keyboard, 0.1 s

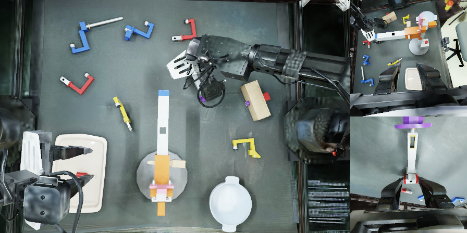R 74 670 204, -5 99 13, -90 1 -43, 39. L -150 459 -63, 62 78 8, -4 14 -99, 44. Camera 699, 5 100 7, 100 -5 0

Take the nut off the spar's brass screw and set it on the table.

R> d7 r4 w2 e3 j2 x39 L> d6 r2 w6 i3 e2 j2
